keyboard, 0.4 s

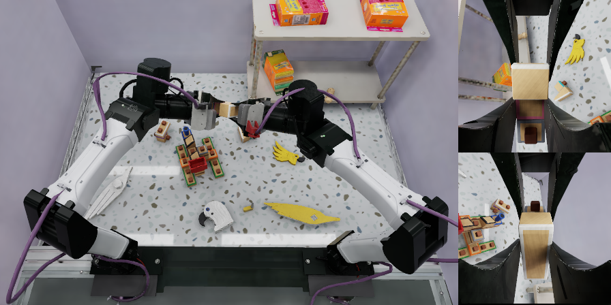R 14 630 477, -94 17 31, 11 -69 72, 31. L -21 635 488, 93 32 17, -11 68 -73, 31. Camera 961, 0 87 49, 100 -1 0

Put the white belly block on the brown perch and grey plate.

R> a3 r2 e1 l3 x31 L> a4 f5 w5 k1 q2 j1 x31
